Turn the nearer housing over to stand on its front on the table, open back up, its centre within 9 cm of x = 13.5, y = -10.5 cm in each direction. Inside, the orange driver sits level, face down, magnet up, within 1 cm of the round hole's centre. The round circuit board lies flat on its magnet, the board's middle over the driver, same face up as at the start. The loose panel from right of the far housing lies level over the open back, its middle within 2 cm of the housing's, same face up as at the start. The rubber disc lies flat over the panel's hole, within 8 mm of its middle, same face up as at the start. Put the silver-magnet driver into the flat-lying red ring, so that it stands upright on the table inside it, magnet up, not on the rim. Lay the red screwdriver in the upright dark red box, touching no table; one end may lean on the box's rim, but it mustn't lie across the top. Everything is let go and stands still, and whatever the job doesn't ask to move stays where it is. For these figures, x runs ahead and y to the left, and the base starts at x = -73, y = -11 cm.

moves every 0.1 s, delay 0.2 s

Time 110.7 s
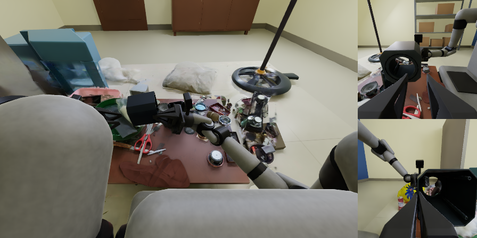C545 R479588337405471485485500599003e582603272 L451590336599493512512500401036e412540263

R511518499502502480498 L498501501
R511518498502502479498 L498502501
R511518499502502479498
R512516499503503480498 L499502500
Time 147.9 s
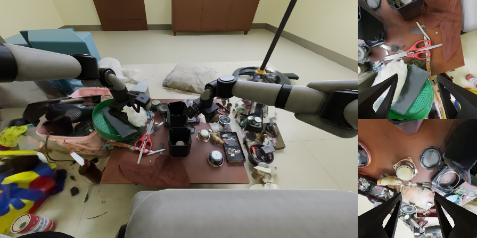C545 R532624370503600504444498583060e589548303 L454606353515599493465499406075e429514277

R483490481498511501490
R480496480498510501490
R475497477499512501490
R473498476498509501490
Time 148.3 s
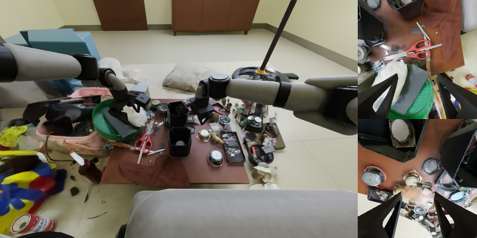C545 R526619363502600503464498593060e588547303 L454606353515599493465499406075e429514277

R471498476498510502490
R475500477499512502490
R474501476499509502490e483503506
R483501484498505501490e489500504
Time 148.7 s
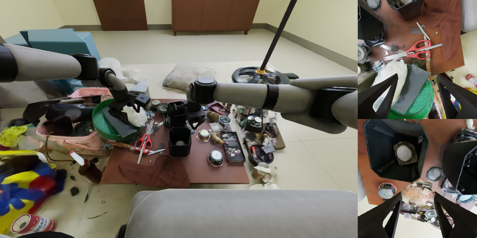C545 R516618355501600502481499598060e583548305 L454606353515599493465499406075e429514277

R489500489499504500490
R490499491500506500490
R488500490500505501490
R488500490499504501490
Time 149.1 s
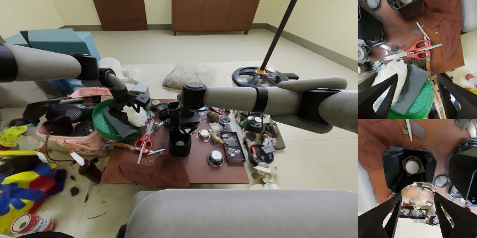C545 R510619348500600500490500600060e578550307 L454606353515599493465499406075e429514277

R491500491499503501490
R493500492500503500490
R494500493500503500490
R492501492499502500490
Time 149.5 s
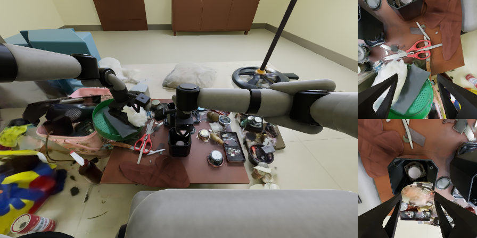C545 R506619346499600500497500600060e575552308 L454606353515599493465499406075e429514277

R492501492499502501490
R495501494
R499500497
R499499498
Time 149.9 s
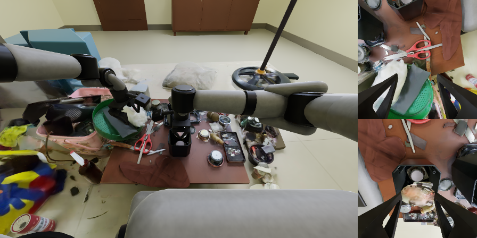C545 R504619344498600500500500600060e573553308 L454606353515599493465499406075e429514277

R499499499
R499499499
R499499498
R499499498
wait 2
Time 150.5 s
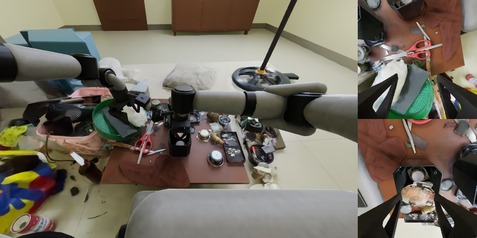C545 R504619343498600500500500600060e573553308 L454606353515599493465499406075e429514277

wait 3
R500508501500500495490
R499515502500499491490
R498519503500499494490
R498517503
R501518503
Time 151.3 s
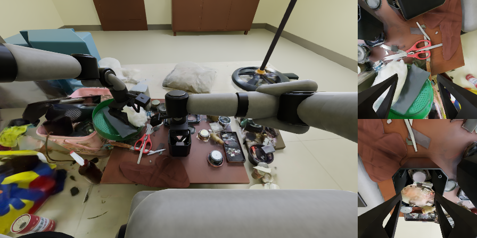C545 R503623342505600499499501600060e569553309 L454606353515599493465499406075e429514277

R502513502
R501510502
R500510504
R500511503
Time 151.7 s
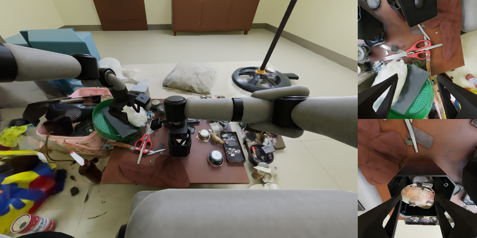C545 R503628342505600498500502600060e568556309 L454606353515599493465499406075e429514277

R501510503
R501509503
R501509503
R501510503
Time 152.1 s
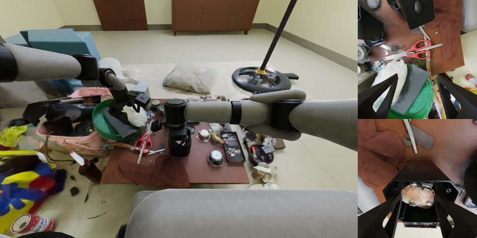C545 R503631342505600498500502600060e567558308 L454606353515599493465499406075e429514277

R501507503
R501503503e500497501
R501501503502500500514e500496501
R501501502501500500507
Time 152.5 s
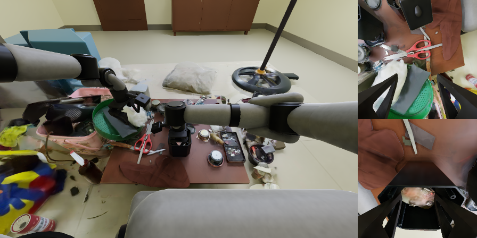C545 R503634342505600498500502600060e567560308 L454606353515599493465499406075e429514277

R501501503
R501502502
R501501501
hold
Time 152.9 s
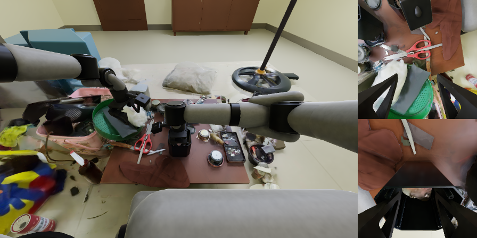C545 R503634343505600499500501600067e567559308 L454606353515599493465499406075e429514277

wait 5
R500477500
R500453500
R513460510502499504500
R528482519502500509500
